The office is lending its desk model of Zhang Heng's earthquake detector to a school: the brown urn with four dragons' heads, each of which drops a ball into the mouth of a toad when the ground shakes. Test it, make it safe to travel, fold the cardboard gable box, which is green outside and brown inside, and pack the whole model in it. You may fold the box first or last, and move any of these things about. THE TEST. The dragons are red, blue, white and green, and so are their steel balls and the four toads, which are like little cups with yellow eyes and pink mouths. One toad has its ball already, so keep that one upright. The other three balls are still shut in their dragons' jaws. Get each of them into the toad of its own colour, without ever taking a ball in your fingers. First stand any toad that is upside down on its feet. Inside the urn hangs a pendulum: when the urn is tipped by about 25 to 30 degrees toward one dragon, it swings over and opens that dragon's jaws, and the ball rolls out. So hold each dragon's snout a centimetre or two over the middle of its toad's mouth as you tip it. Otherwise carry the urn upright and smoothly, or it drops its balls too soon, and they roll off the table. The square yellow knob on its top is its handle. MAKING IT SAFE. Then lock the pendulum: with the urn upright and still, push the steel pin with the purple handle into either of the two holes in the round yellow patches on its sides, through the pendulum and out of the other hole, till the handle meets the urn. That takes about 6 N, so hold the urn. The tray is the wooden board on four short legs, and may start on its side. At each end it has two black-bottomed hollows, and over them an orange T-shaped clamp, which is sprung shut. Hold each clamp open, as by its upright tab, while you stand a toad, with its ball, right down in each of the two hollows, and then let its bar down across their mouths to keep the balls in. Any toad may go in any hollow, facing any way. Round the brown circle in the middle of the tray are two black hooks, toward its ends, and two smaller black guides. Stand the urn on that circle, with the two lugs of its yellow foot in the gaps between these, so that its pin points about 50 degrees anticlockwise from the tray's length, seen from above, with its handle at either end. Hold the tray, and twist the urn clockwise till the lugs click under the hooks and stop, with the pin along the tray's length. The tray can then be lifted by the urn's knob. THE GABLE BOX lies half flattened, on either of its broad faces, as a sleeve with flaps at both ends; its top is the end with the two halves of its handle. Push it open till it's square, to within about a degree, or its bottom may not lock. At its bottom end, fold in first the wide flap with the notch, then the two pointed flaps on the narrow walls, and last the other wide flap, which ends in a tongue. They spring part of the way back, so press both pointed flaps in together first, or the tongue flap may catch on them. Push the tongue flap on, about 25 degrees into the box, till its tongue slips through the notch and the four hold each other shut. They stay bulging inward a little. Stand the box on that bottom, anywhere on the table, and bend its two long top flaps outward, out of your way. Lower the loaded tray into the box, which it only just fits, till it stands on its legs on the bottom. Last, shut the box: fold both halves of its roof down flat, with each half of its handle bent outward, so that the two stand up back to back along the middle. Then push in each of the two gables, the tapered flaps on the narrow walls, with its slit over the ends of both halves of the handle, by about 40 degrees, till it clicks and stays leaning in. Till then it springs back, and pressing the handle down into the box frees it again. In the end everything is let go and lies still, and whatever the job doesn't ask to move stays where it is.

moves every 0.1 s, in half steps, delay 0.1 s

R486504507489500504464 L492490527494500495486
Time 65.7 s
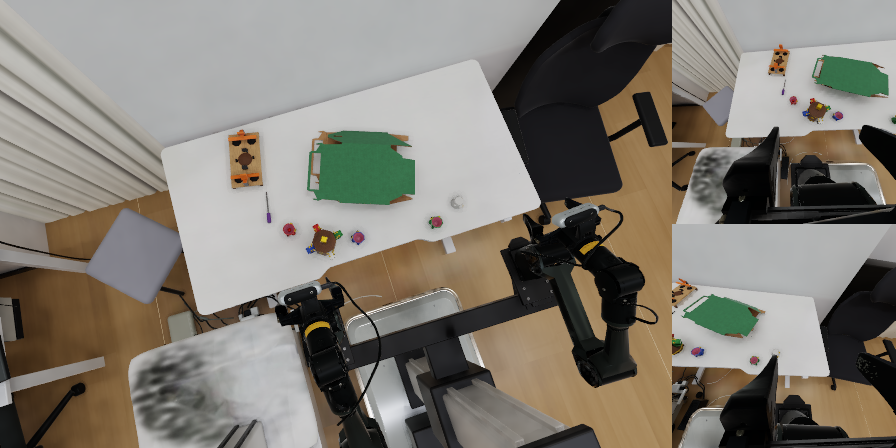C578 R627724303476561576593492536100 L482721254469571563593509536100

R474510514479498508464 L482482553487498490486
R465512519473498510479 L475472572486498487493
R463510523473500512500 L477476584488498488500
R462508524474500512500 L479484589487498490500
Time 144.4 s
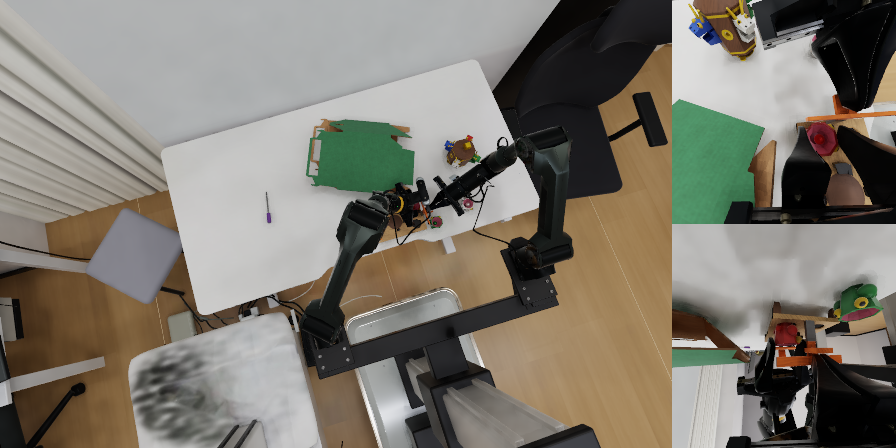C578 R572791322429558459549499413000 L567796329560577523529506405039

L493506490
L493510490
L492514490
L492514490
L492514490
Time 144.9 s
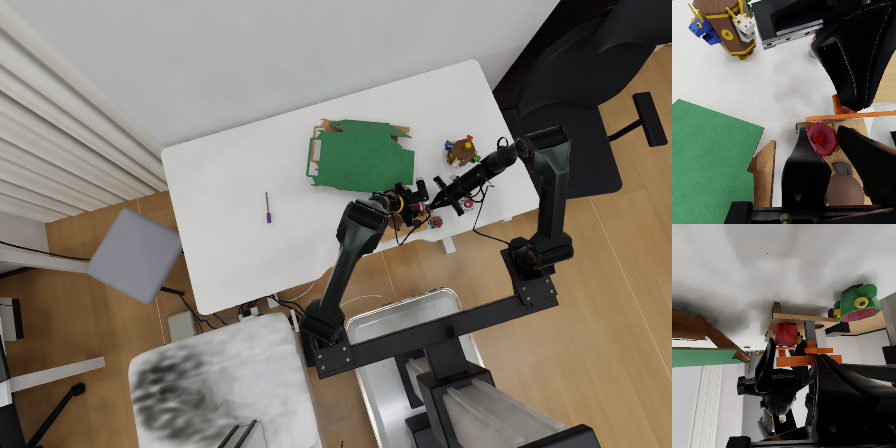C578 R572791322429558459549499413000 L567796328560577523529506405039

L492514490
L492514490
L492514490
L492514490
L492514490
L492514490
L492506490
L492500488
L492494488
L492488488
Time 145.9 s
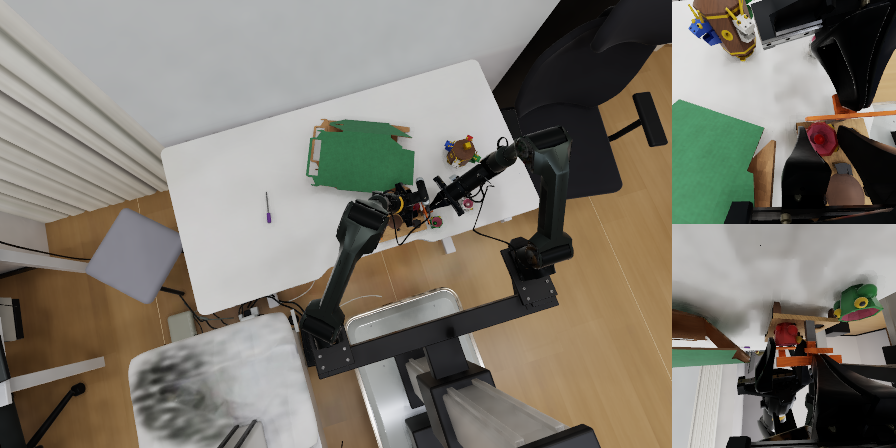C578 R572791322429558459549499413000 L567796328560577523529506405039

L493488490
L496484498
L497482501
L497484501
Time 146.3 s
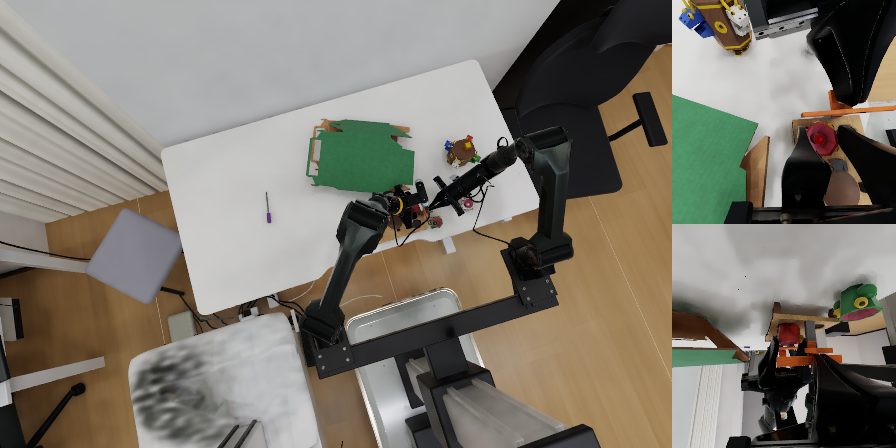C578 R572791322429558459549499413000 L566797327559578521529504404039

L499484502
L497484501
L499484502
L499488502
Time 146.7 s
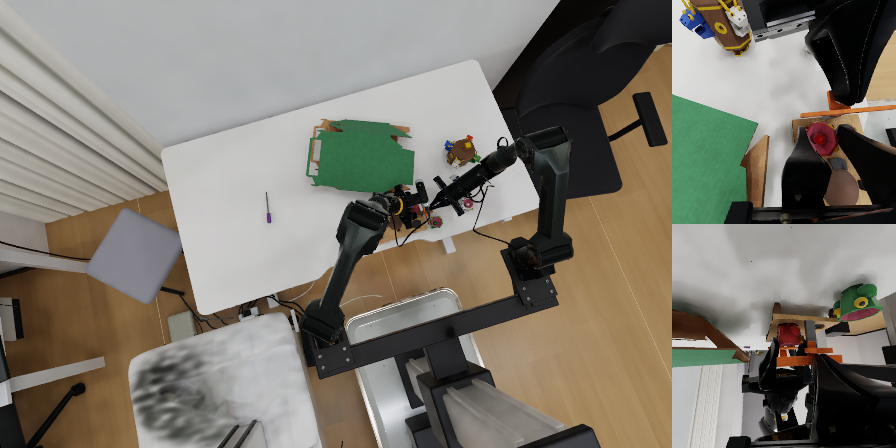C578 R572791322429558459549499413000 L566796326559578521529504404039

L502492505
L503492508
L503492508
L503494508
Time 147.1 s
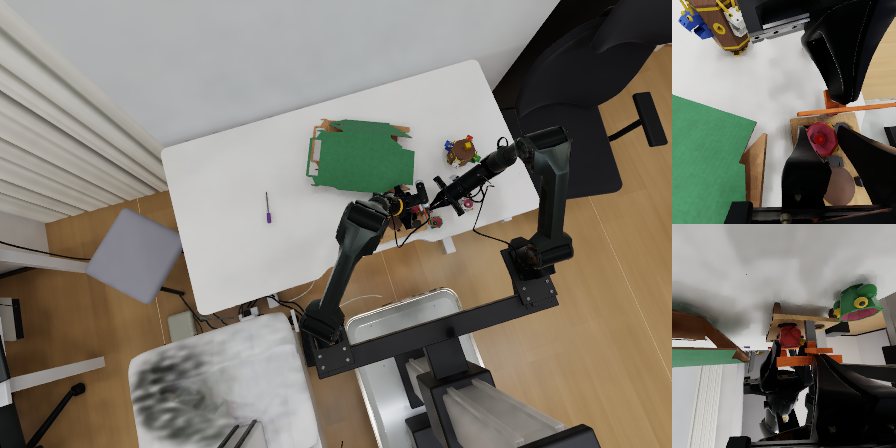C578 R572791322429558459549499413000 L565796326558579521528504404039

L502496505
L502498505
L502498505
L502498505
L501498503
hold
